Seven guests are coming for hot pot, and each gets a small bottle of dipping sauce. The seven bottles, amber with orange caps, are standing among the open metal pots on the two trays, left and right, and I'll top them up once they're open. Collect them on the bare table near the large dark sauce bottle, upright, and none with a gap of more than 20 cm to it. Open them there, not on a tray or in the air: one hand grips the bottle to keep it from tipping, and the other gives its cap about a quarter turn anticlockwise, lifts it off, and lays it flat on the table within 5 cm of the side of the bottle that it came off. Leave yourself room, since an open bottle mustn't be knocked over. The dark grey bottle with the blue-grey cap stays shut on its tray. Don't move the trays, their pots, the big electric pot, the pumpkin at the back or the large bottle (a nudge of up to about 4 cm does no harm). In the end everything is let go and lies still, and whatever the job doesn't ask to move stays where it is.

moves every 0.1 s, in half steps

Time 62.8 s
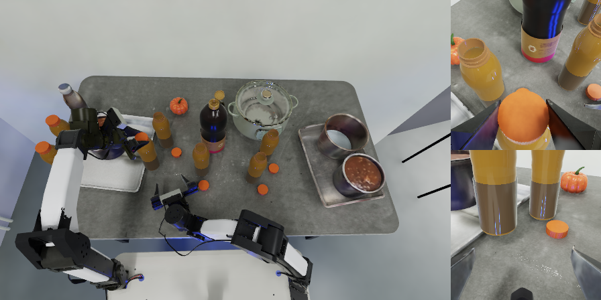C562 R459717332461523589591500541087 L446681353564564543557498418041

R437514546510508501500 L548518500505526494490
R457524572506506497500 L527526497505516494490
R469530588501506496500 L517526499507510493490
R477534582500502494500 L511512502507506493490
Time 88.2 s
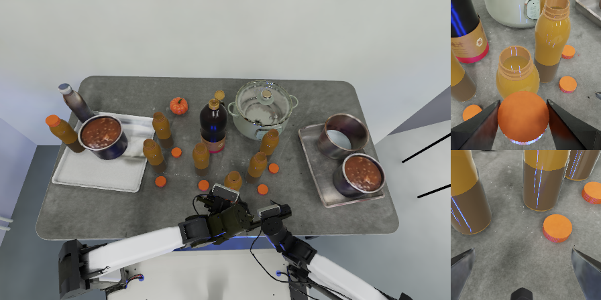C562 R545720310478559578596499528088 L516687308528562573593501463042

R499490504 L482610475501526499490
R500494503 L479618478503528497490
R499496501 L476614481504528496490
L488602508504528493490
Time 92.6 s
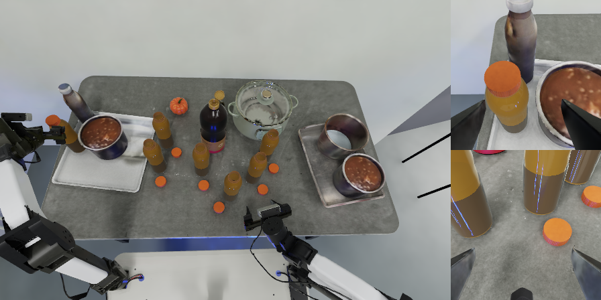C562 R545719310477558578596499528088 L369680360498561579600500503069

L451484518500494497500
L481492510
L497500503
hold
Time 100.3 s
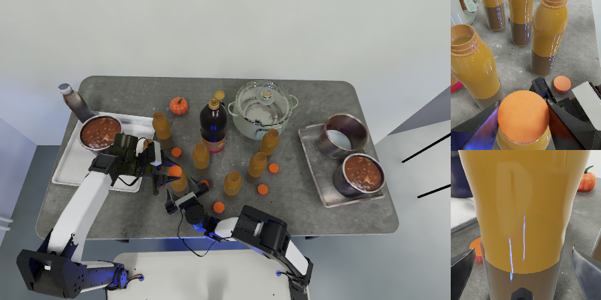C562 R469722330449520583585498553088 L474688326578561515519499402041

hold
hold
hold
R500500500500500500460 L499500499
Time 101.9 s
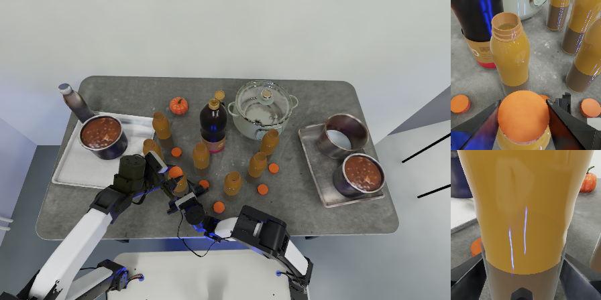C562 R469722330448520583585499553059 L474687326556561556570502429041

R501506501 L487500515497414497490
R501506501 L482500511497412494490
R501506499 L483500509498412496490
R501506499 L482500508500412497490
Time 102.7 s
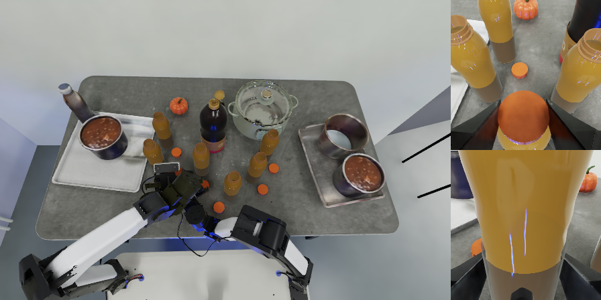C562 R469722330448520583585499553059 L472687327489563577599502512041

R501504499 L493448502506484497490
R501504499 L494458503507492498490
L493480505507494501490
L492490506506494503490
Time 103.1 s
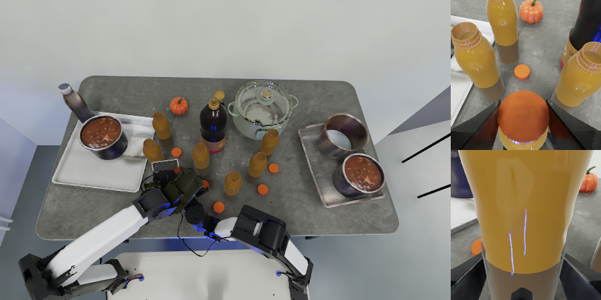C562 R469722330448520583584498554059 L472682327487564576599500517041

L493488507506496503490
L493488507507496501490
L495486509507496501490
L495488509507494501490
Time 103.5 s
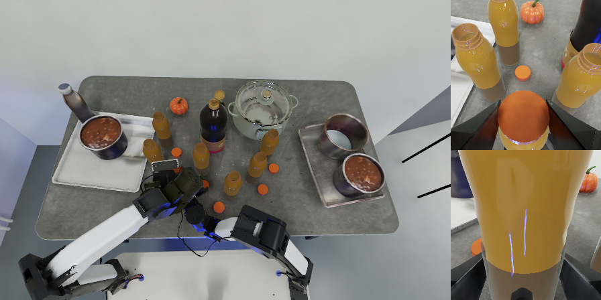C562 R469722330448520583584498554059 L472682327486563577598501518041

L495490506504496501490
L497496503
hold
hold
hold
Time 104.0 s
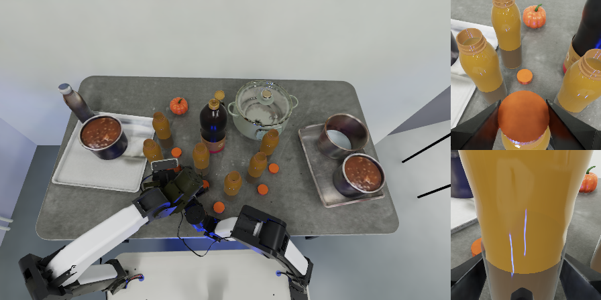C562 R469722330448520583584498554059 L471681327485562577598501519041

R500502500500500500531
R500500500500500500531
R499496501500500503524
R493478505503500508506
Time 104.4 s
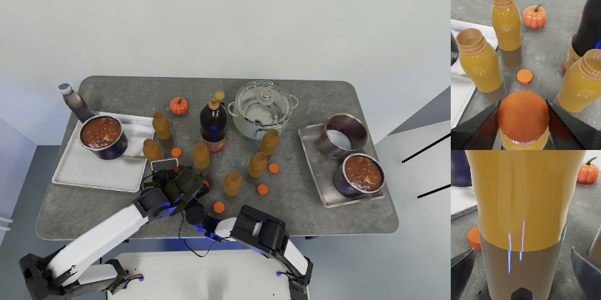C562 R470726330448523582584496554087 L471681328485562577598501519041

R504476487503500508500 L496494483500506500490
R518478468503500506500 L494488465500510500490
R536474439 L490490440500520500490
R551470419 L485496422499528501490
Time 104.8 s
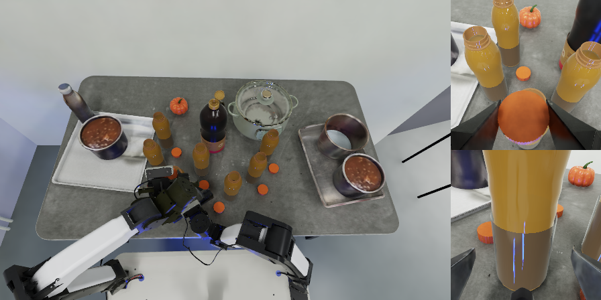C562 R473723323447522582584497554088 L470678322489560579599499514041

R568470427497502503500 L489528428497530503490
R581472443493502499500 L494556444497530503490
R602476452488504495500 L499596459496530502490
R618480447484502491500 L504616469499530499490
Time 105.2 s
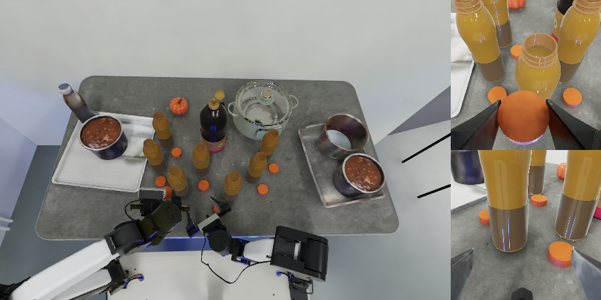C562 R489717310447525581584498555088 L466688310502561579600501497041

R616484449484502491500 L506626470500530497490
R606488451485502489500 L506622470501530496490
R580496462490502491500 L510606492503530494490
R559502473492502490500 L514596515503530494490
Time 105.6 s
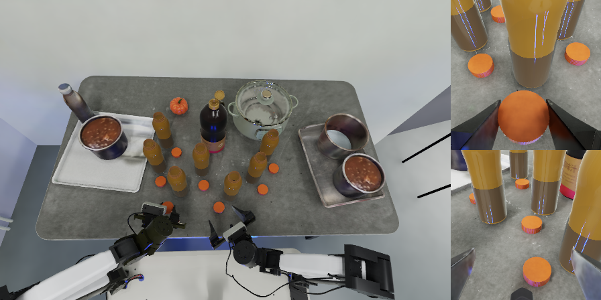C562 R509713300449534579584500555088 L464715305514563577598502480041

R532502486497502494500 L519582530503526494490
R514502496 L523574534504522496490
L522552523505514494490
R500494503 L518534510507510493490
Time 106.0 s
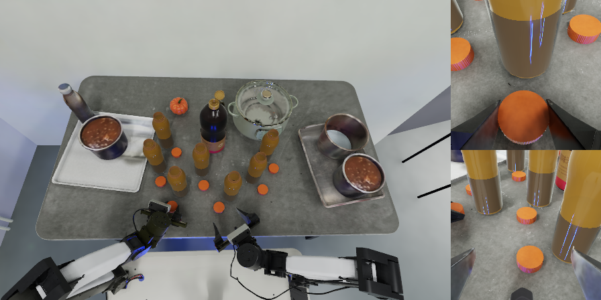C562 R513714298450537578584498555088 L466731310522564574595502470041

R500494503 L513520504505506494490
R500494503 L508516500503504497490
R500494503 L508506500
R499494501 L506502497
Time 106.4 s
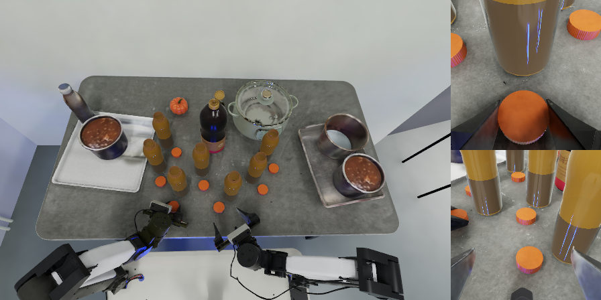C562 R513713298450537578584498554088 L467735311524562575595501469041

L503500497500504497523
L503500497500504497523
L504500496501504499519
L504500496
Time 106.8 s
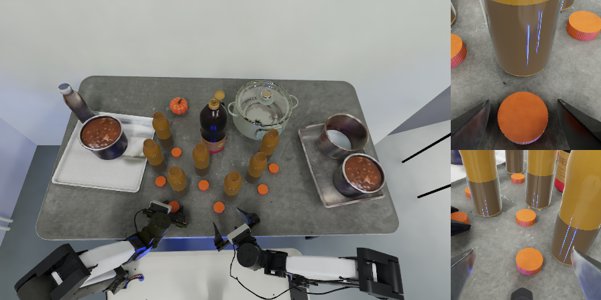C562 R513713298450537579584499554088 L467735311525561575595500469062

L499486486
L495472476
L487460461
L478454450494498503500
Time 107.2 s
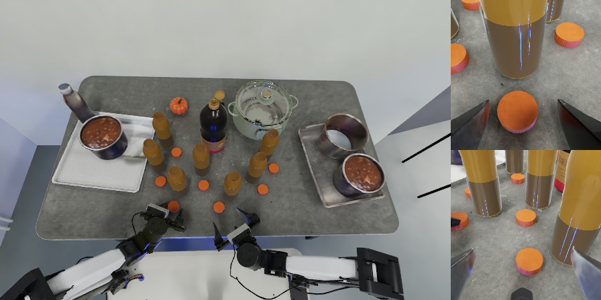C562 R513713298450537579584499554088 L467727306528559576594499466062

L478460456493496505500
L477472463495496506500
L483490480496496504500
L491500492
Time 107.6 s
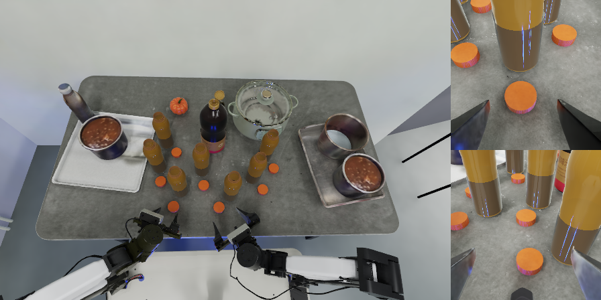C562 R513713298450537579584499554088 L464721300526561575594500467062

hold
hold
L499496501
L499496501
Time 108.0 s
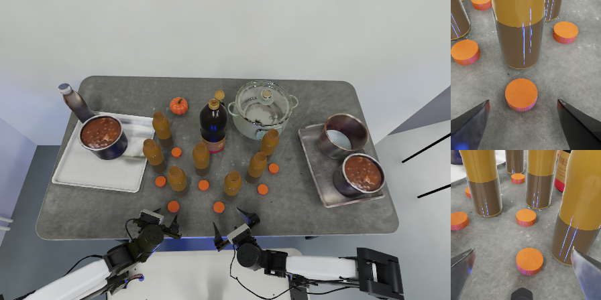C562 R513713298450537579584499554088 L464722300526561575595500468062

hold
hold
hold
hold
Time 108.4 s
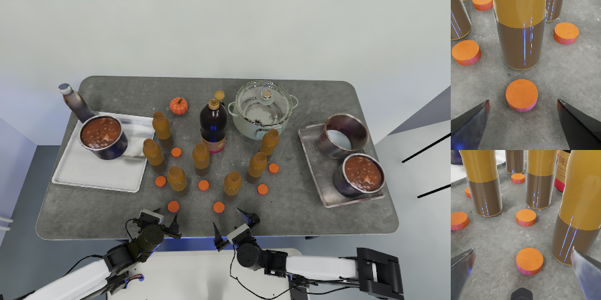C562 R513713298450537579584499554088 L464721300525561575595500468062

hold
hold
hold
hold
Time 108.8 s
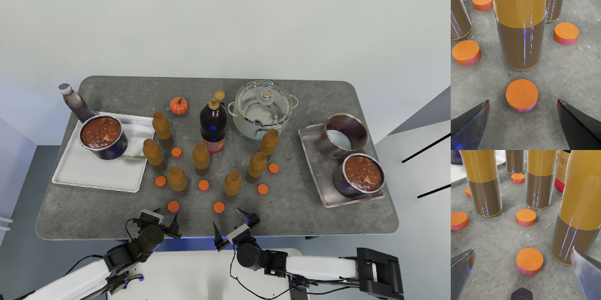C562 R513713298450537579584499554088 L464721300525561575595500468062

hold
hold
hold
hold
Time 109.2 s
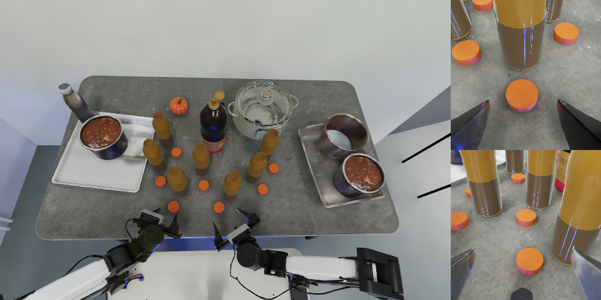C562 R513713298450537579584499554088 L464721300525561575595500468062

done
